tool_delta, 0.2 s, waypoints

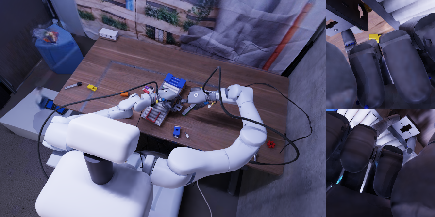R 152 1077 673, -9 94 33, 87 23 -43, 63, tips -58 -127 242, -54 -202 242, -19 -135 143, 4 -133 146, 21 -137 140. L 82 1152 702, 30 95 -4, 50 -12 86, 38, tips -83 143 217, -83 192 217, -35 142 113, -14 142 110, 7 145 107. Camera 1221, 0 86 51, 100 0 0

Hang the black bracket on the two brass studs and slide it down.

R500500500500500500502t500499500i500501500m500500500 L502500500500501500462t500500500i500500500m500500500
